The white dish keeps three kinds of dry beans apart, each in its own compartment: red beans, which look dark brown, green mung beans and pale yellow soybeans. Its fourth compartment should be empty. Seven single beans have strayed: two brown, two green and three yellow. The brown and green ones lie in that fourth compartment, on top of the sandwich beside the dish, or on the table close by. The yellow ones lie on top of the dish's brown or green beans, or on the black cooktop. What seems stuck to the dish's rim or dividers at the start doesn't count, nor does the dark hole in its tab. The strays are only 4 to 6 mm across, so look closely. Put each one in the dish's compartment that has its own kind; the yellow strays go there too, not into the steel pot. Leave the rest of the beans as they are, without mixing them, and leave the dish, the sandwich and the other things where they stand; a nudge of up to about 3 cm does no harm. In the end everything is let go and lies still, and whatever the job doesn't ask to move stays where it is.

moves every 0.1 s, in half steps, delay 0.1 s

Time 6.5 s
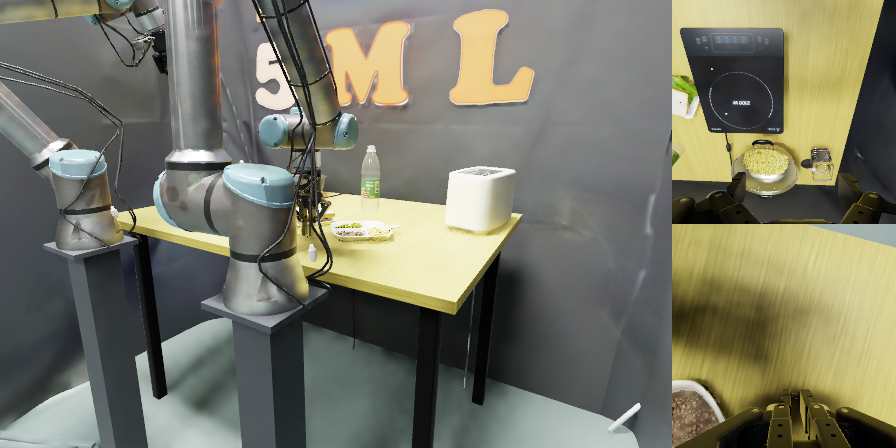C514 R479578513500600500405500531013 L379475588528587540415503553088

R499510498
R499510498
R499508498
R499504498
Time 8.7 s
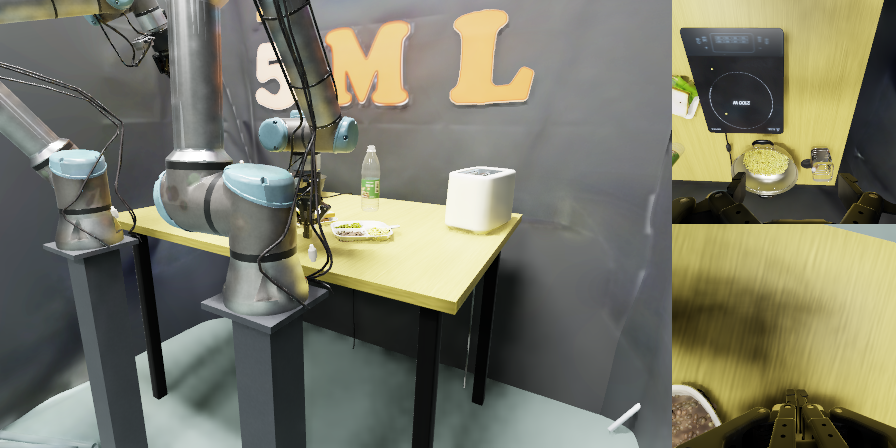C514 R479579513500600500405500532004 L379475588528587540415503553088

R506452499
R514440501
R522440499
R530442499
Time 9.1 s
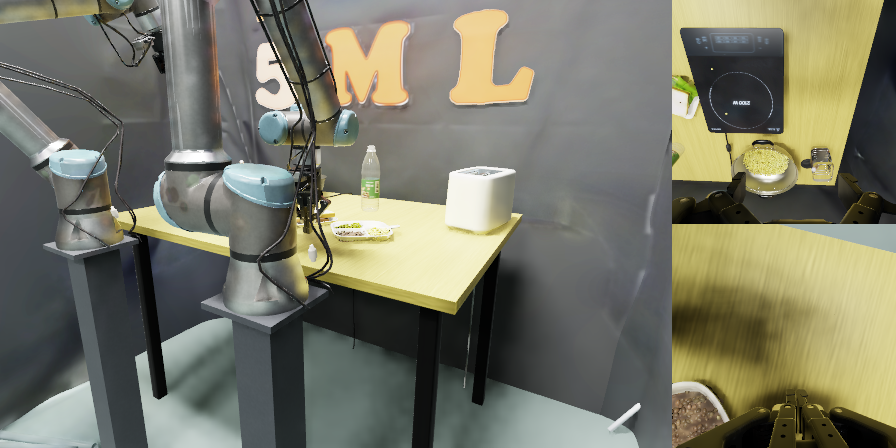C514 R480575513500600500406500533004 L379475588528587540415503553088

R527452498
R525460499
R519472501
R512482500
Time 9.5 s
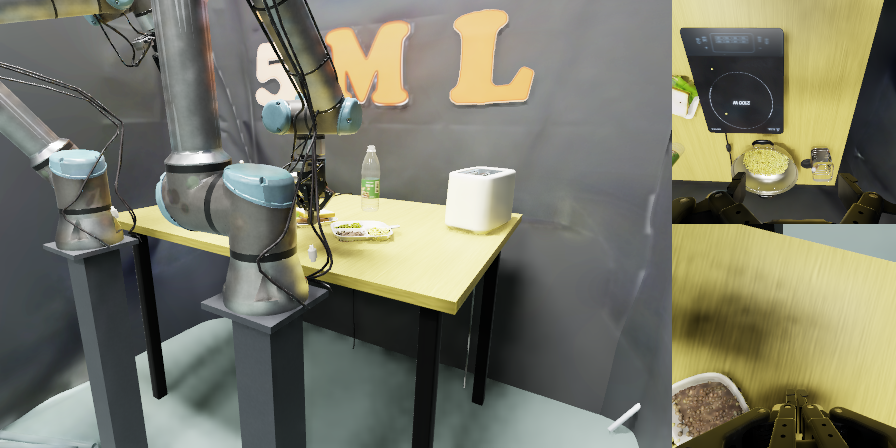C514 R483569512500600500406500533004 L379475588528587540415503553088

R507490500
R505494501
R503496501
R501496502
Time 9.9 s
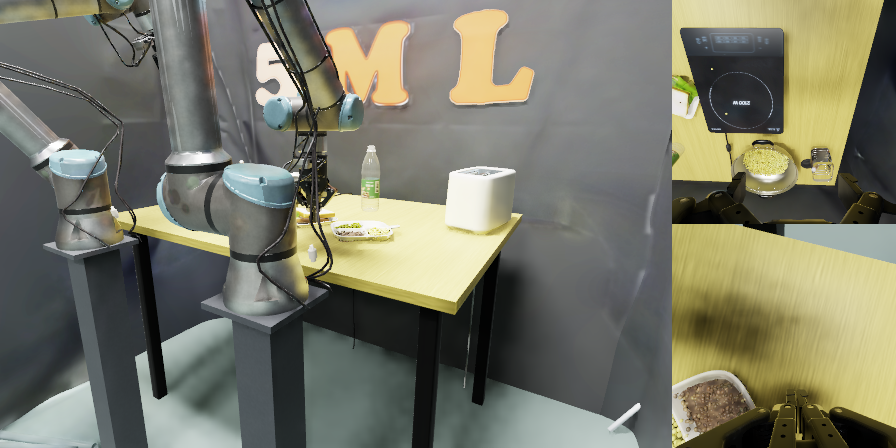C514 R484568512500600500406500533004 L379475588528587540415503553088

hold
hold
R533508501
R607528498
R680550488
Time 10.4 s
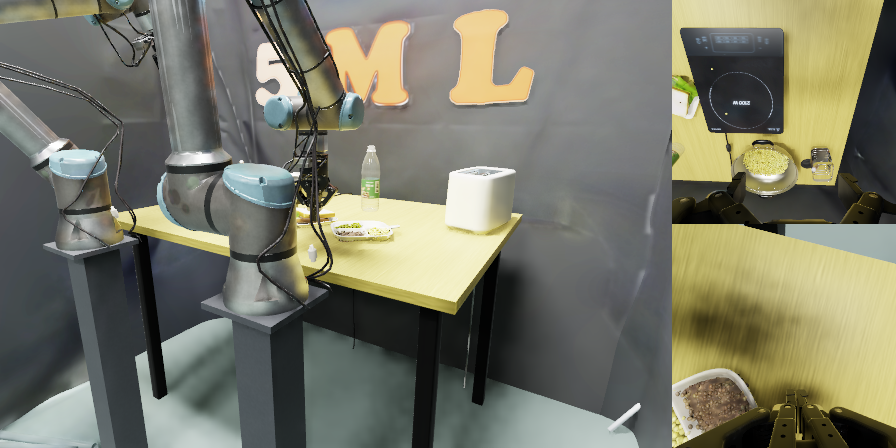C514 R485567512500600500405500532004 L379475588528587540415503553088

R699556479
R659546479
R606532483
R558518489
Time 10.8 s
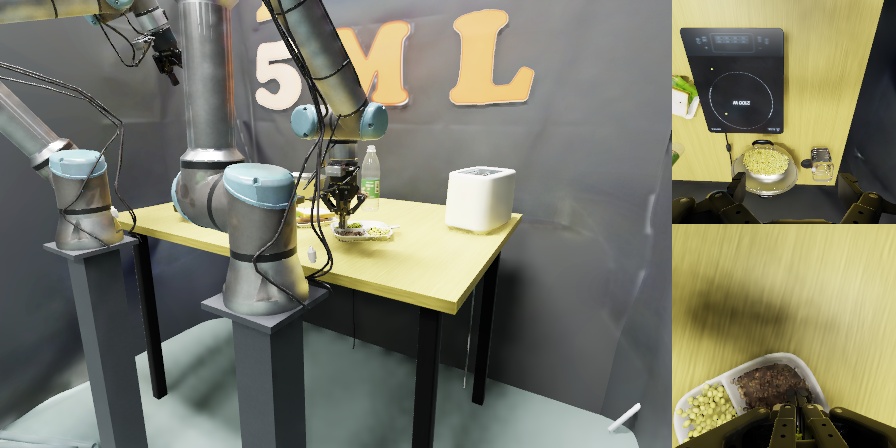C514 R505573511500600500405500532004 L379475588528587540415503553088

R528510493
R512506497
R506504499
hold
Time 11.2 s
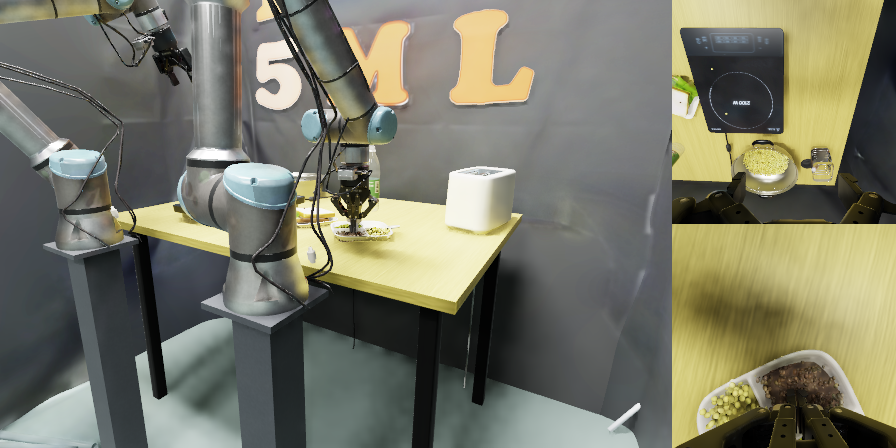C514 R511574510500600500405500532004 L379475588528587540415503553088

hold
R494498501
R494498501
R494498501
R496498500
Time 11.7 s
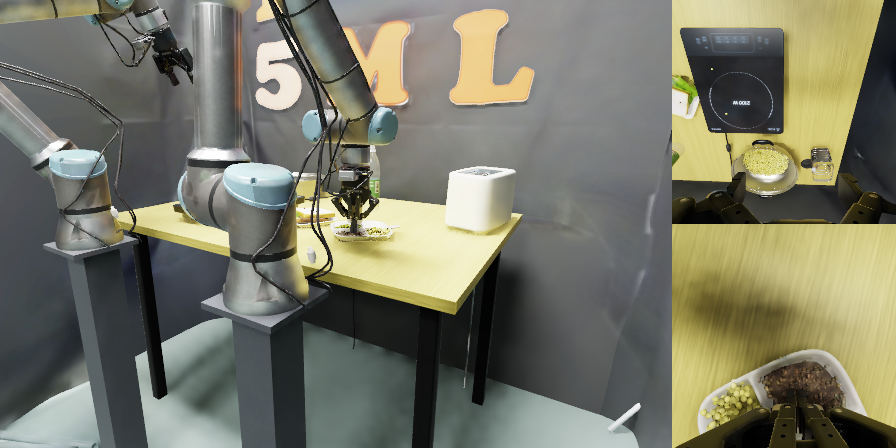C514 R511575510500600500405500533004 L379475588528587540415503553088

hold
hold
hold
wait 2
R502502499498498501514
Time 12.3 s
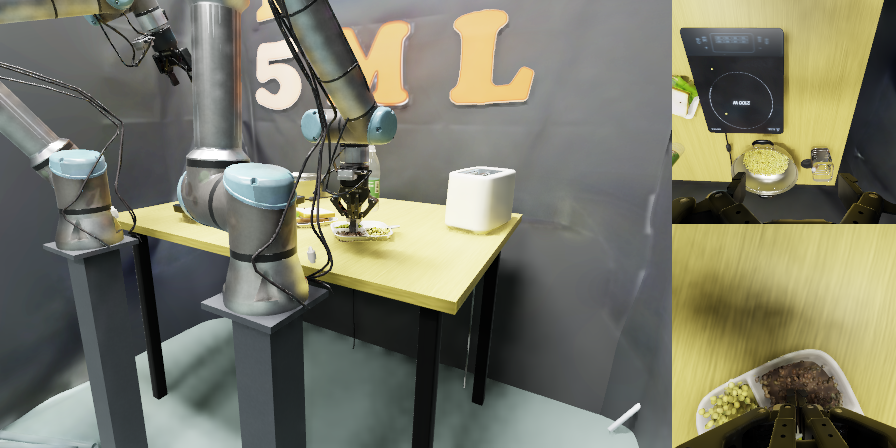C514 R511574510500600500405500533004 L379475588528587540415503553088

R502500499498498501511
R502500499500498500511
R503498501500500500511
R499486503
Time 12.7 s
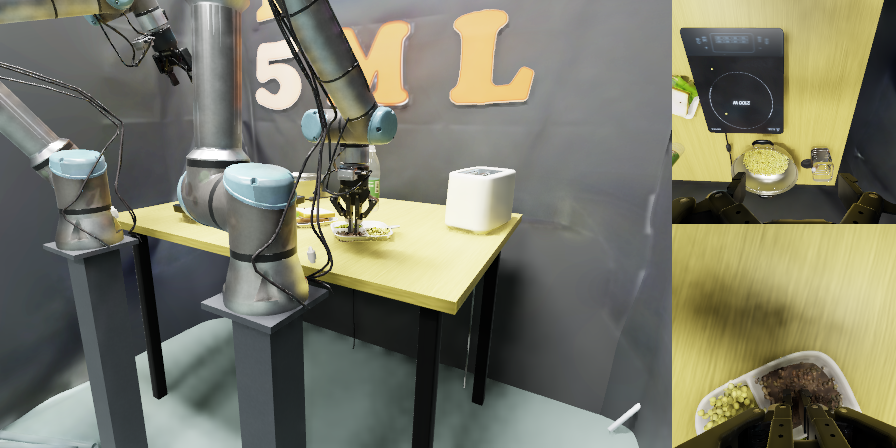C514 R511574510500600500405500532011 L379475588528587540415503553088

R498476504
R492470507
R488470507
R490476506
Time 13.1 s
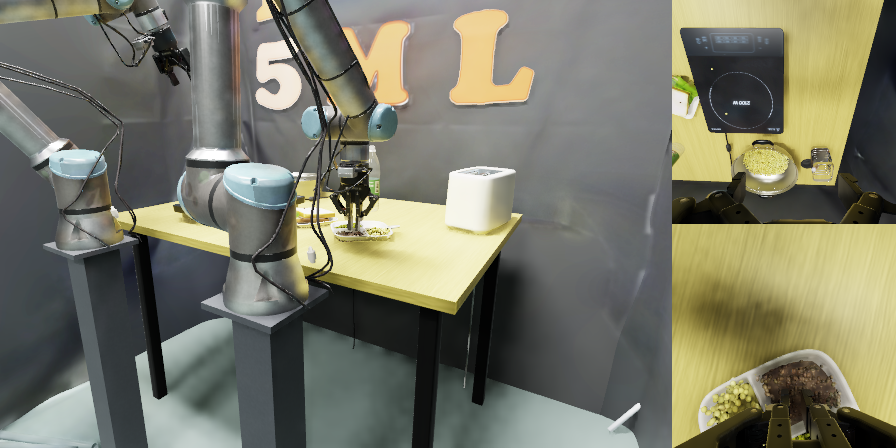C514 R510573510500600500405500532015 L379475588528587540415503553088

R491484505
R495490503
R497494502
R497496502
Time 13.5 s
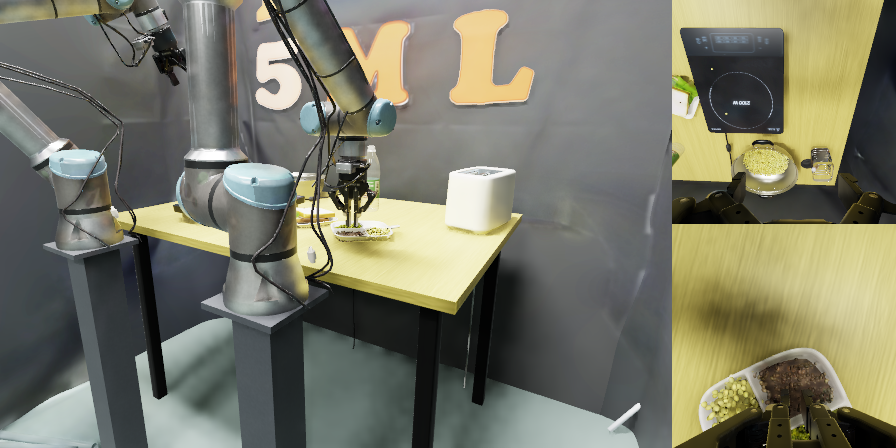C514 R510570511500600500405500532015 L379475588528587540415503553088

hold
R491496512
R473492541
R440486584
R393480630
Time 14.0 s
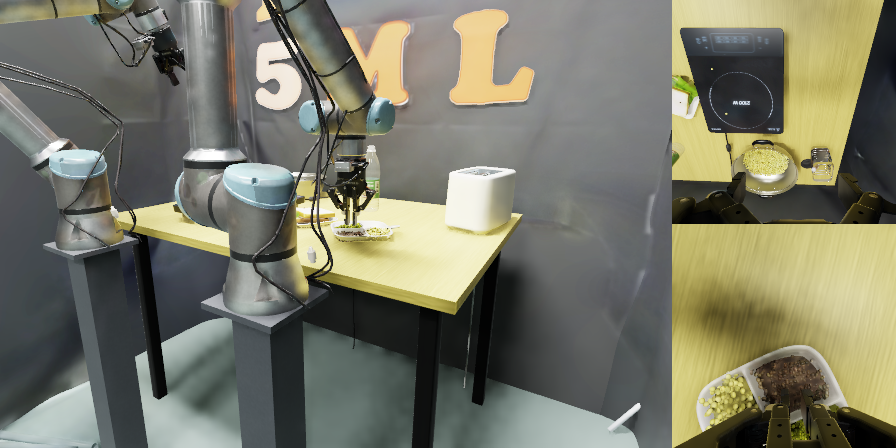C514 R508569513500600500405500532015 L379475588528587540415503553088

R338474671
R359478643
R311476656
R265476657
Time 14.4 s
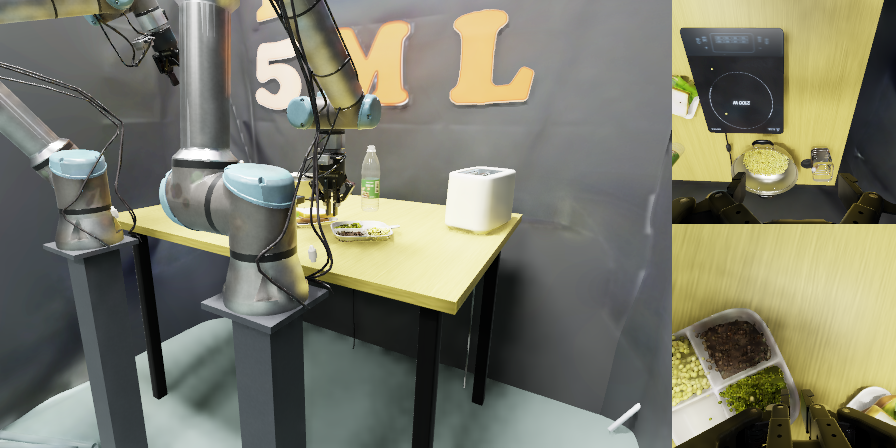C514 R493567530500600500405500532015 L379475588528587540415503553088

R304482624
R260482624
R318488585
R283488580
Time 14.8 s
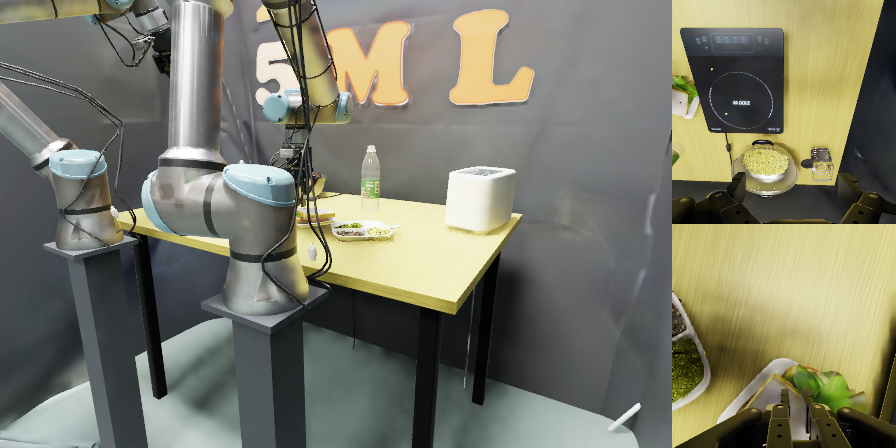C514 R469564546500600500405500532015 L379475588528587540415503553088

R264488568
R260490557
R295494541
R355496525
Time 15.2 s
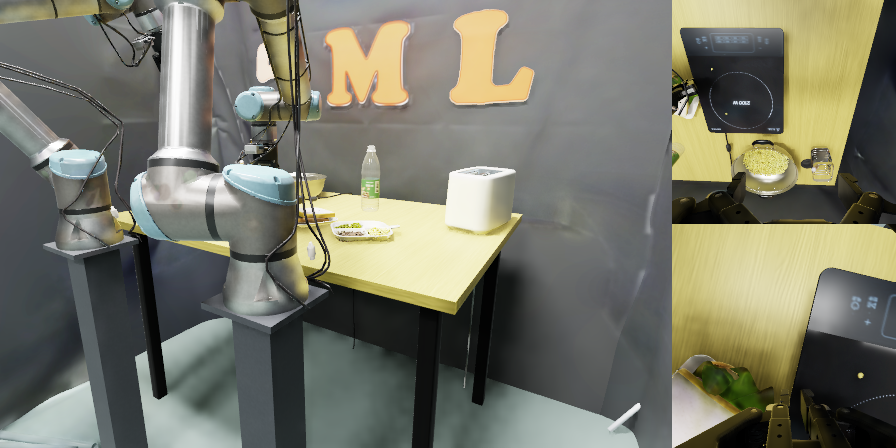C514 R446562554500600500405500532015 L379475588528587540415503553088

R412500512
R453502507
R479502503
R491504501
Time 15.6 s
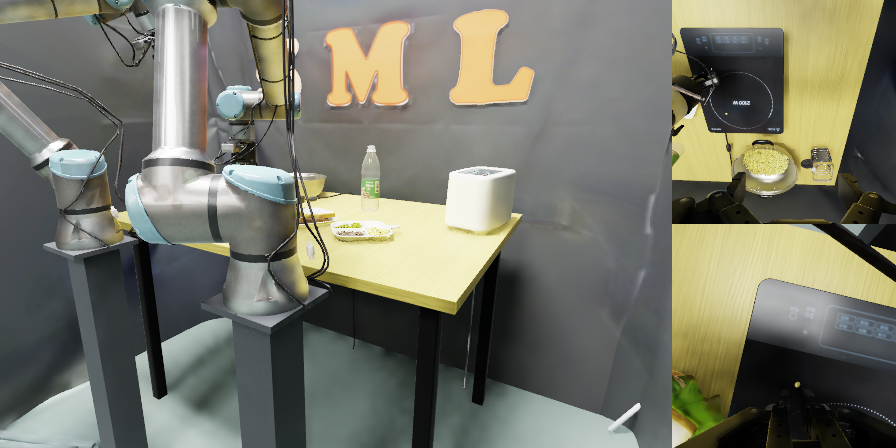C514 R428561557500600500405500532015 L379475588528587540415503553088

R496504500
hold
hold
hold
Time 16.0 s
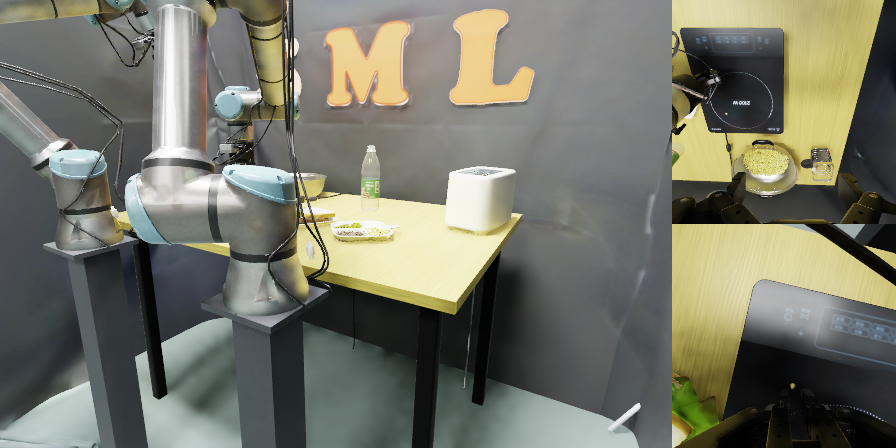C514 R427562558500600500405500532015 L379475588528587540415503553088

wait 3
R501502497
R501504495
R500508493
R499510491
R500510493
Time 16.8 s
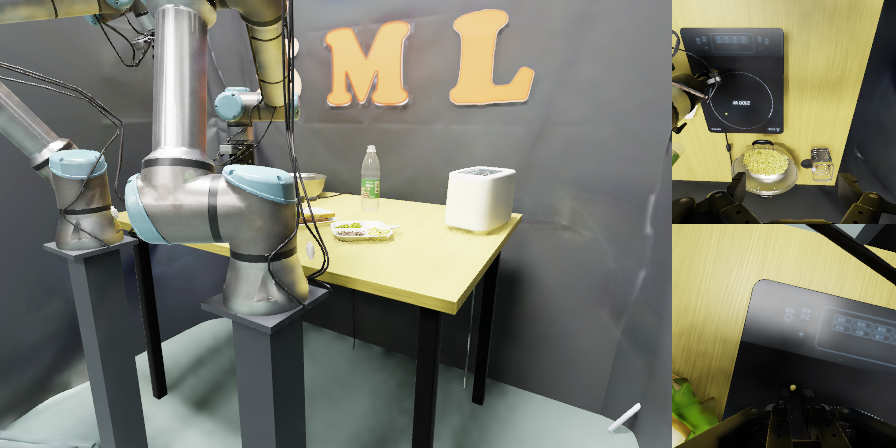C514 R427563557500600500405500532015 L379475588528587540415503553088

R499508494
R499508494
R499508494
R498508492
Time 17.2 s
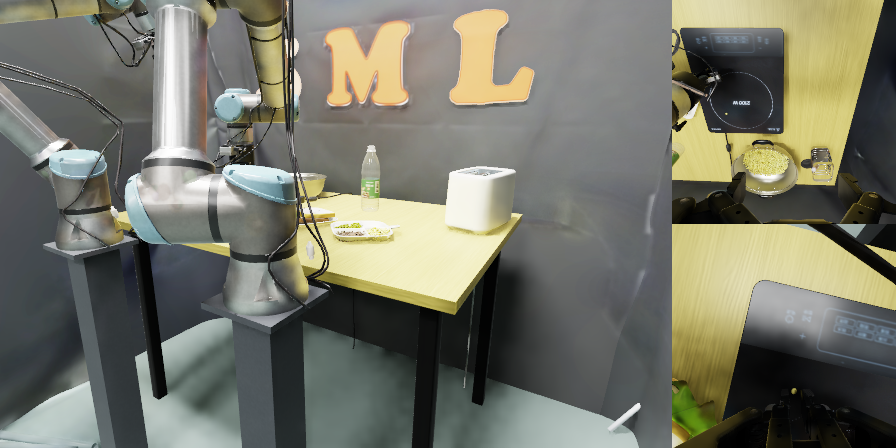C514 R427563557500600500405500532015 L379475588528587540415503553088

R498508492
R498508492
R497508495
R498508497
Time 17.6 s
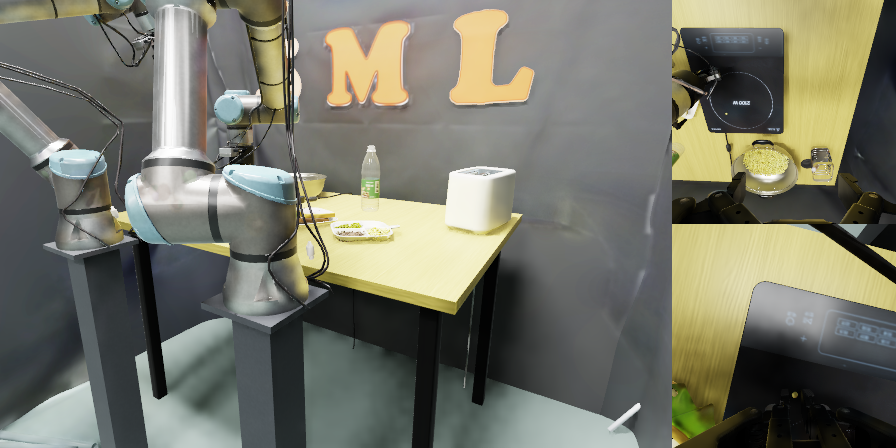C514 R427564556500600500405500532015 L379475588528587540415503553088

R498508497
R498508497
R498510497
R498510497
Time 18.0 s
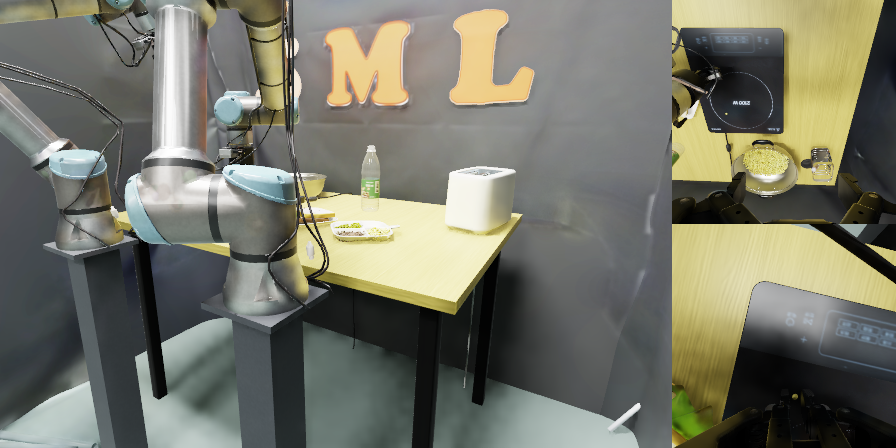C514 R427565556500600500405500532015 L379475588528587540415503553088

R499508498
R499506498
R499504498
hold
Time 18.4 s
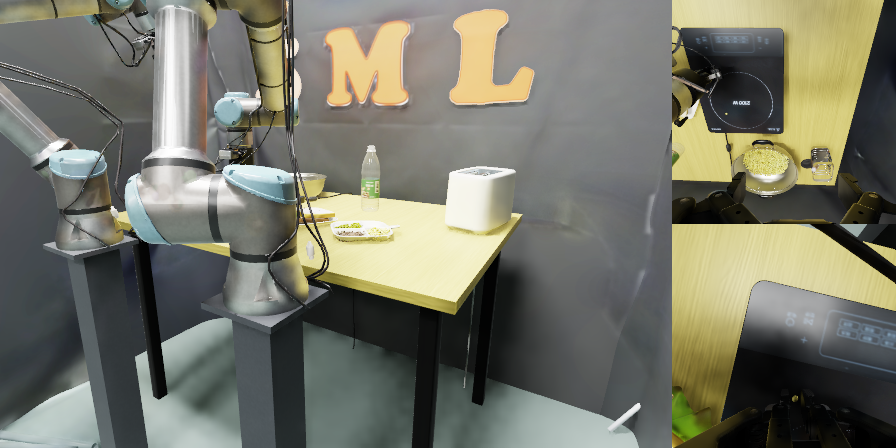C514 R427566556500600500405500532015 L379475588528587540415503553088

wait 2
R499500498500498500485
R499500498500500500485
R499500498500500500485
hold
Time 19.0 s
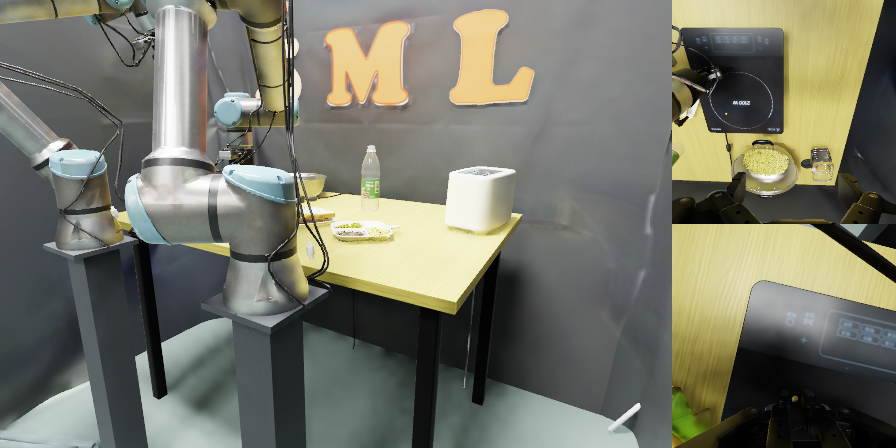C514 R427566556500600500405500532010 L379475588528587540415503553088

R501494497500500500495
R501494497
R501494497
R500494500
R500496500
hold
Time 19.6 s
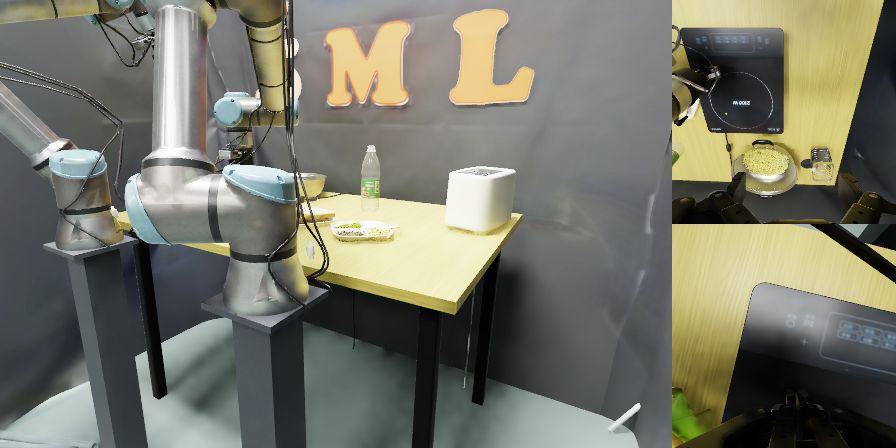C514 R427566555500600500405500532005 L379475588528587540415503553088

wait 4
R500484500
R502468499
R510454497
R518446494
R521448492
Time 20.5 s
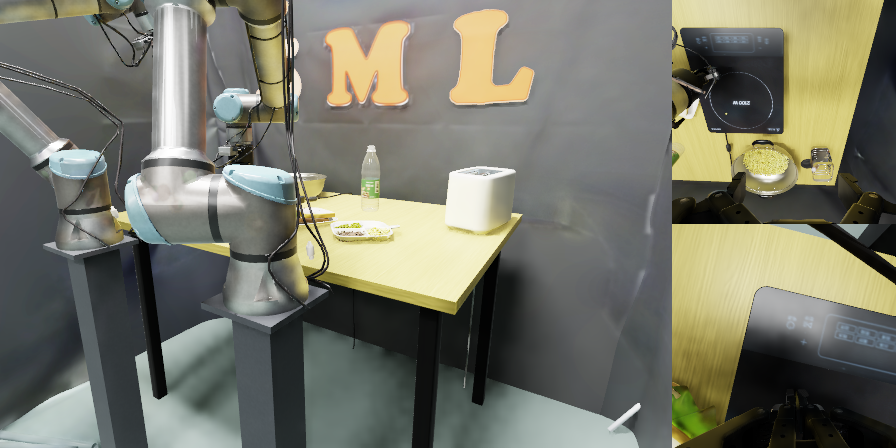C514 R427563555500600500405500532005 L379475588528587540415503553088

R524454490
R519468493
R514478496
R508488498
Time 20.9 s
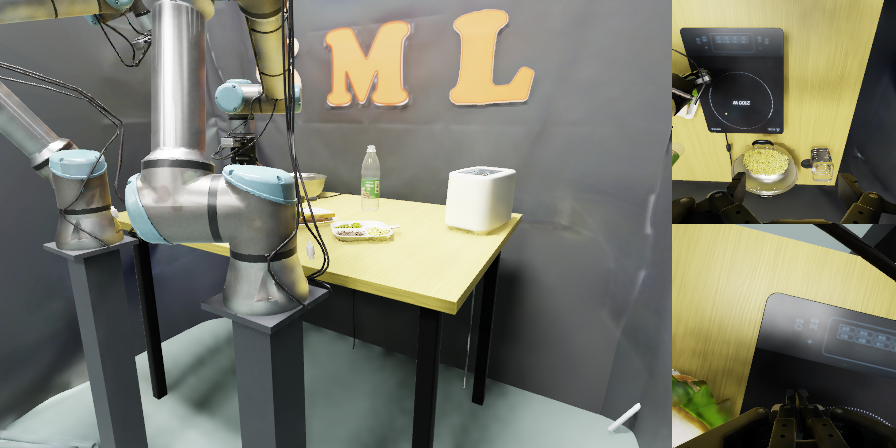C514 R430557554500600500405500532005 L379475588528587540415503553088

R504494500
hold
hold
R517502502
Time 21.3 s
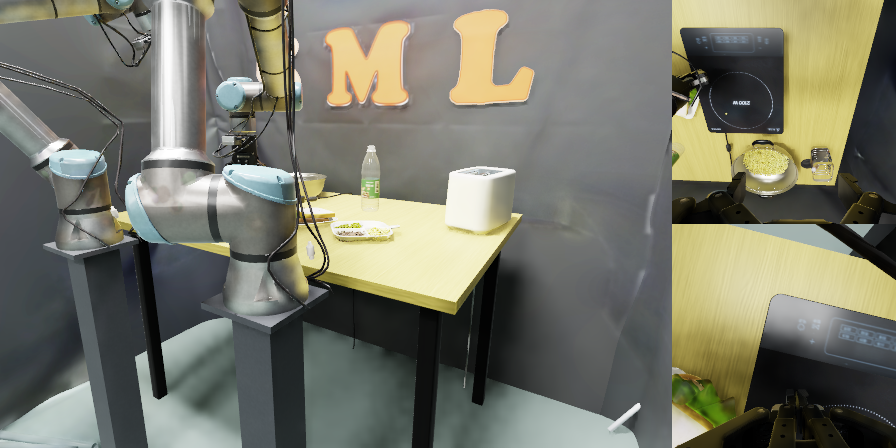C514 R431556554500600500405500532005 L379475588528587540415503553088

R562510503
R631520498
R707534486
R778546465
R734540465
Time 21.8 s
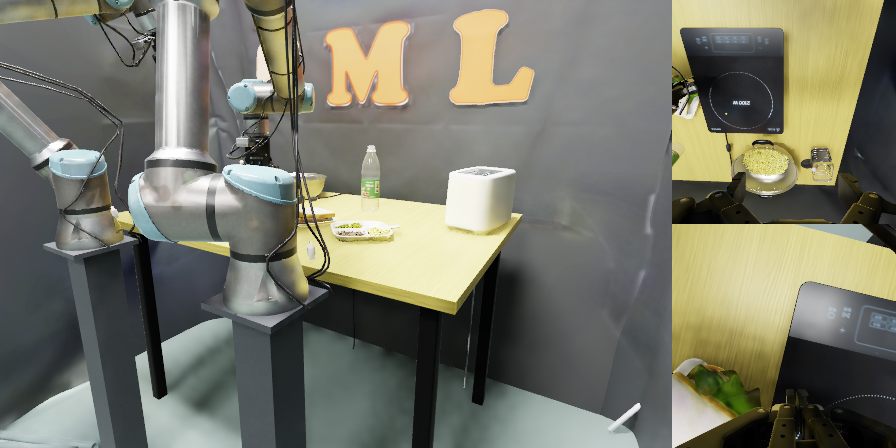C514 R444558554500600500405500532005 L379475588528587540415503553088

R767546437
R696534446
R733542415
R757548381
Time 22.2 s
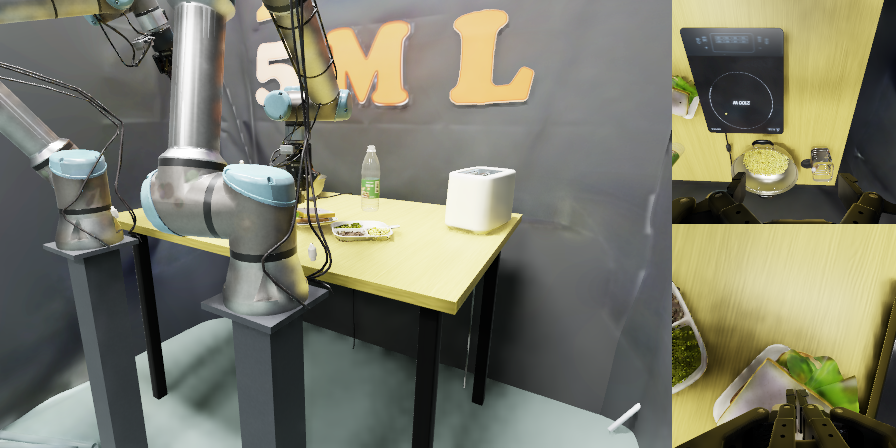C514 R474563549500600500405500532005 L379475588528587540415503553088

R710540396
R721544367
R710544348
R663536375
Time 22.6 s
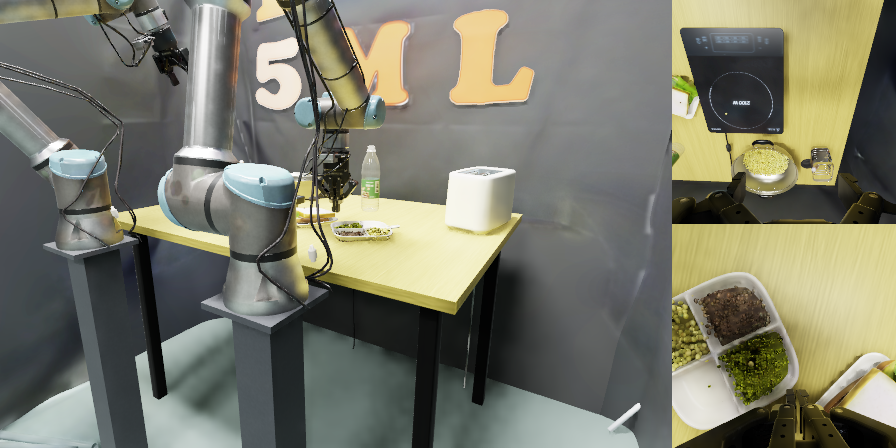C514 R502568536500600500405500532005 L379475588528587540415503553088

R651536366
R626532375
R598526394
R567518424
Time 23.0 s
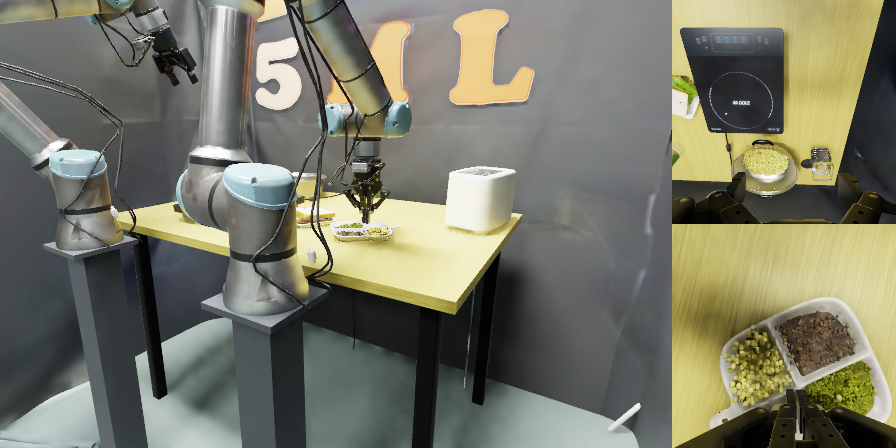C514 R522572520500600500405500532005 L379475588528587540415503553088

R537512453
R518508476
R507504489
R503504494
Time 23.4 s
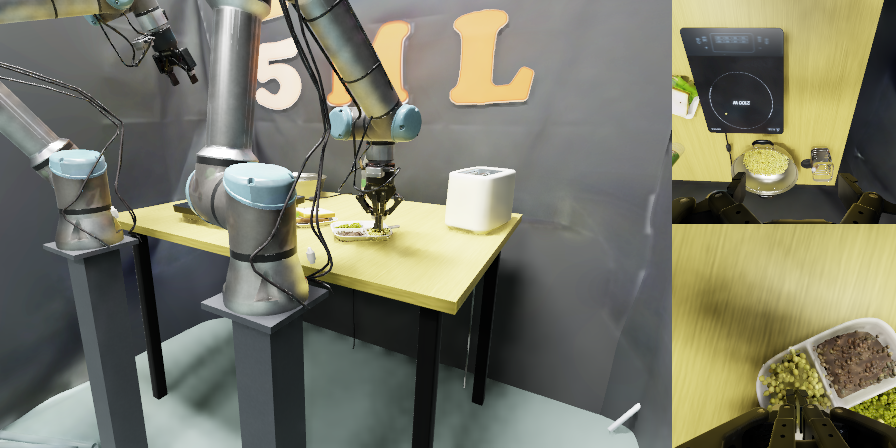C514 R528573513500600500405500532005 L379475588528587540415503553088

hold
hold
hold
hold
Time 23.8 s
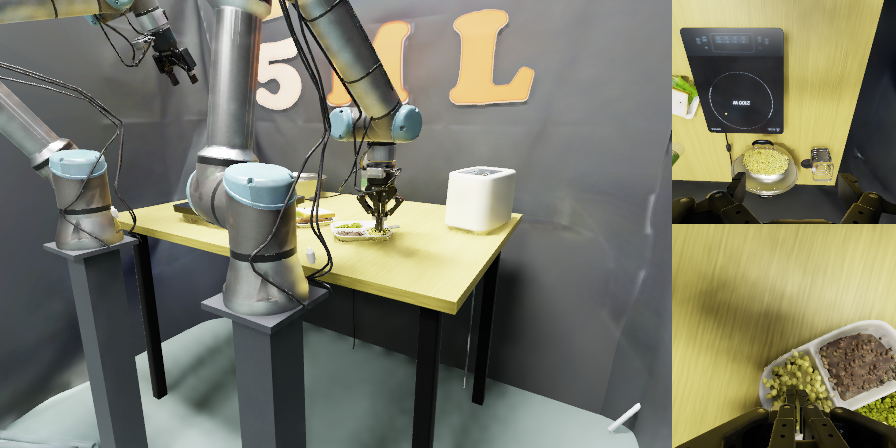C514 R528574512500600500405500532005 L379475588528587540415503553088

hold
R498500501500498500514
R498498501500498500510
R498498501500498500510
R498496501500500500510
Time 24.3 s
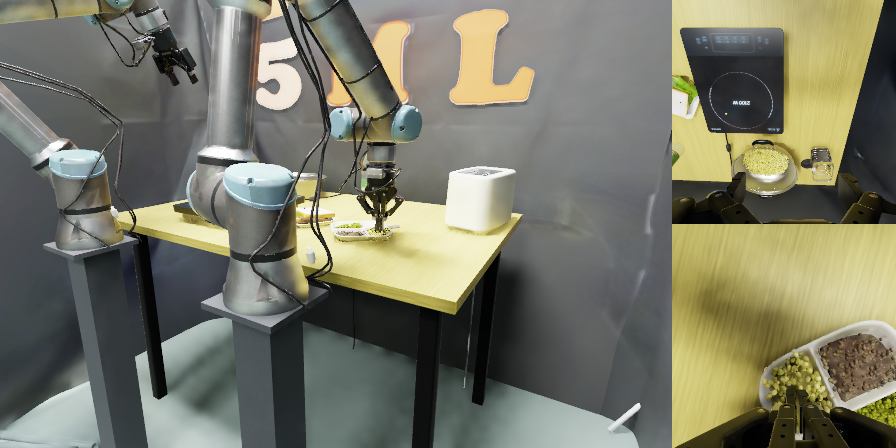C514 R528574512500600500405500532008 L379475588528587540415503553088

R496492505
R492486507
R486484515
R480484521
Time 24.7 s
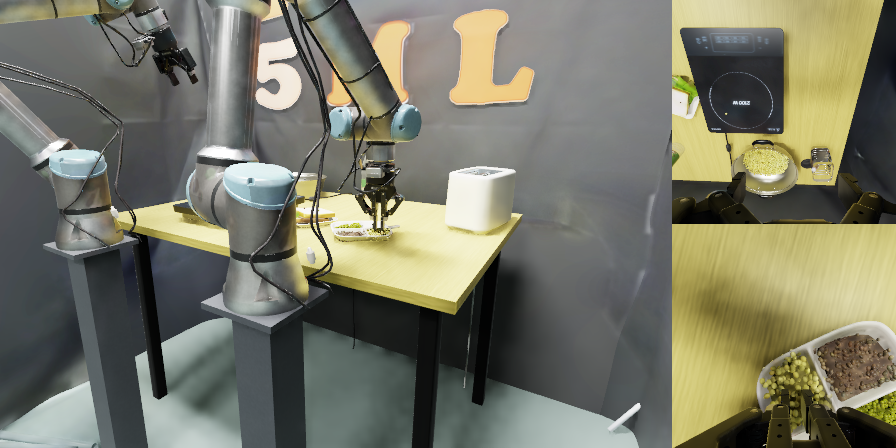C514 R527573512500600500405500532014 L379475588528587540415503553088

R474486527
R473488525
R470492529
R469494530
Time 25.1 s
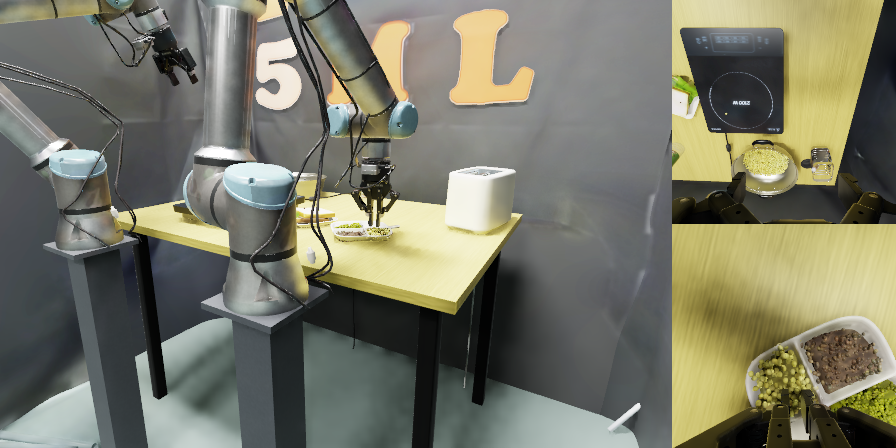C514 R525572515500600500405500532014 L379475588528587540415503553088

R467496531
R465498532
R465500532
R467500531
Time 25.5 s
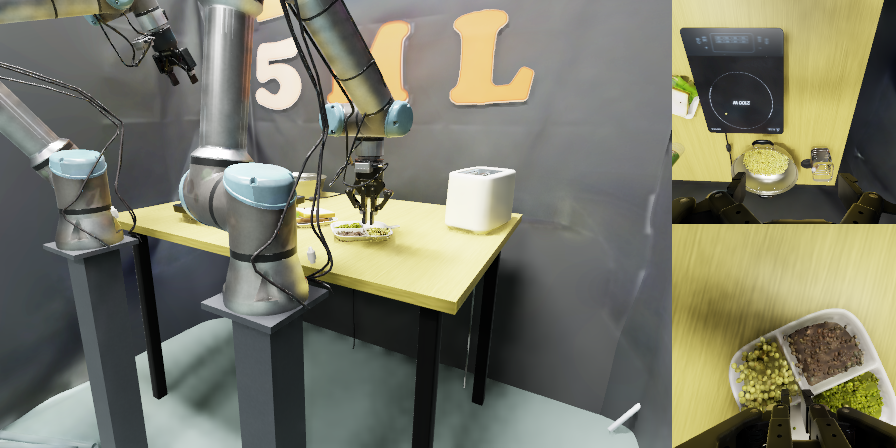C514 R521571519500600500405500532014 L379475588528587540415503553088

R473500525
R475500524
R478500522
R479500519
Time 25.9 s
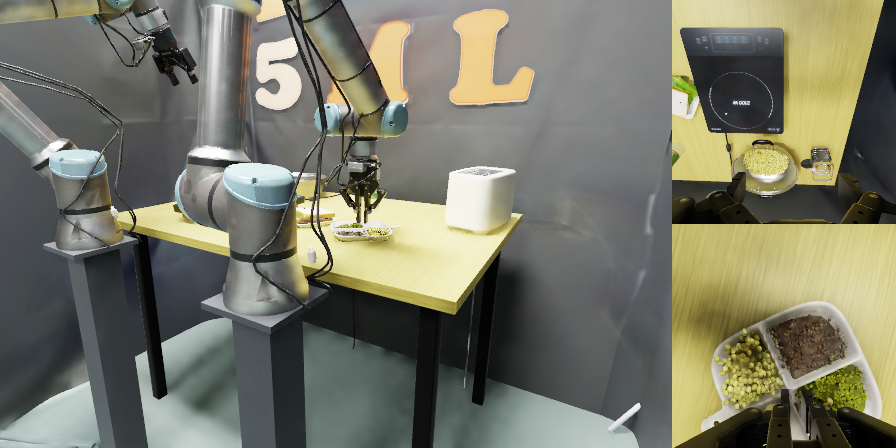C514 R517571522500600500405500532014 L379475588528587540415503553088

R481500518
R482500517
R484500516
R486500515
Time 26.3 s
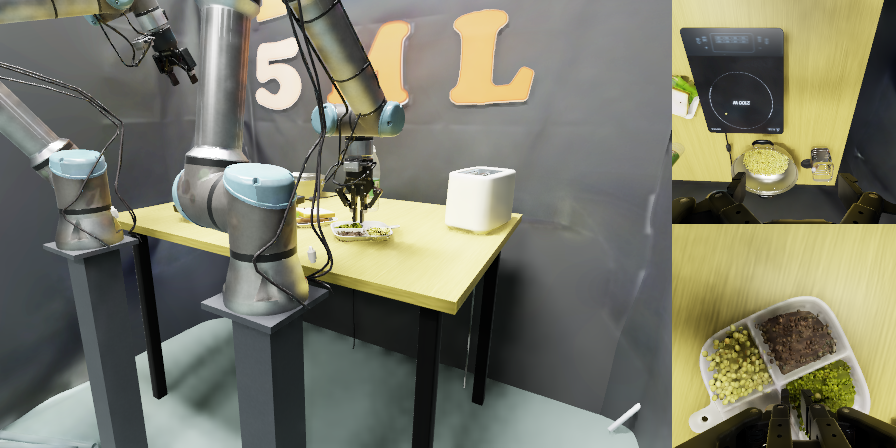C514 R514571524500600500405500532014 L379475588528587540415503553088

R486500513
R488500512
R490500511
R492500509
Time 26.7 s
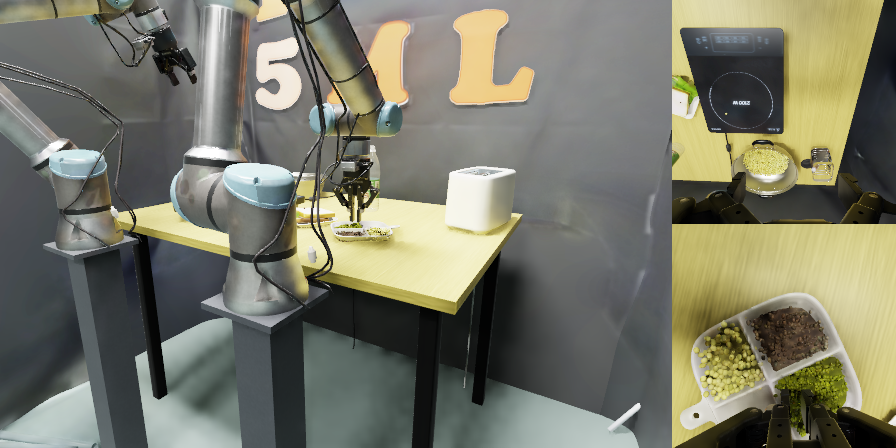C514 R513571526500600500405500532014 L379475588528587540415503553088

R492500509
R493500508
R493500508
R494500506
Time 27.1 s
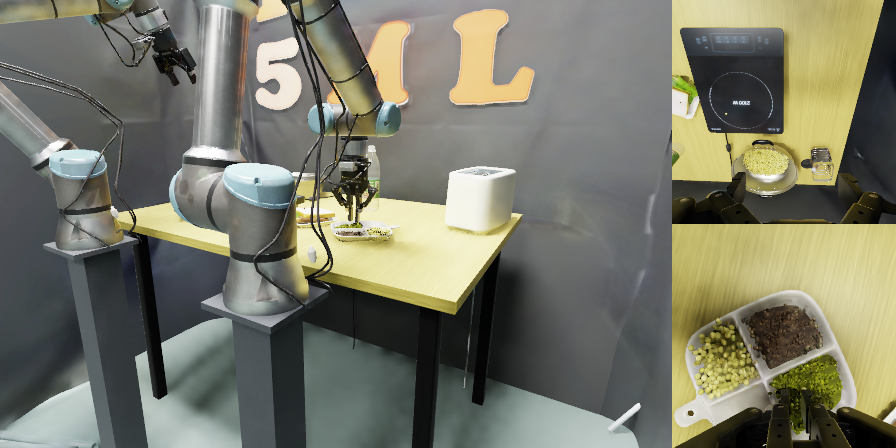C514 R511571527500600500405500532014 L379475588528587540415503553088

R494500506
R494500506
R494500506
R495500507
